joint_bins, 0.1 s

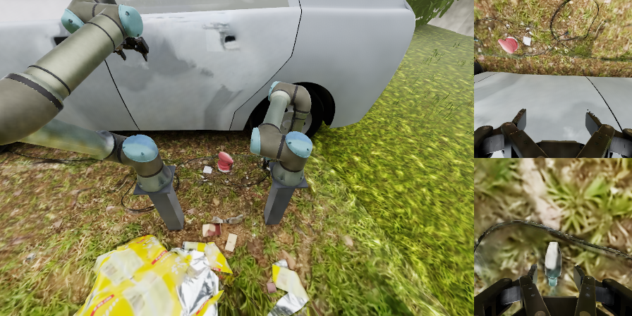R joints 67 -4 110 -197 -90 -80, 432 -357 48, 0 0 -100, -84 54 0, 57. L joints 71 -126 113 -103 -82 -16, 377 376 900, 45 0 -89, 0 100 0, 88. Camera -562 -7 1248, 67 -7 -74, -7 -100 3

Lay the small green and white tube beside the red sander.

128 129 127 128 128 128 167 128 128 128 128 128 128 255
